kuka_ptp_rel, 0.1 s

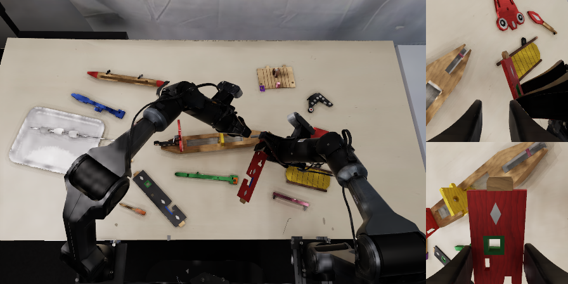R joints 4 86 -43 48 46 -3, 275 -157 126, 23 53 -81, -33 -74 -58, 43. L joints -35 119 -95 -49 57 28, 323 -96 162, -8 -70 -71, -61 -52 59, 20. Camera 7 2 933, 34 -2 -94, 0 -100 2

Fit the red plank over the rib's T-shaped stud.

R: PTP_REL {A1 -1.95, A2 -0.77, A3 0.67, A4 4.03, A5 -0.68, A6 -4.00}
R: GRIP(0.0)
L: GRIP(20.8)
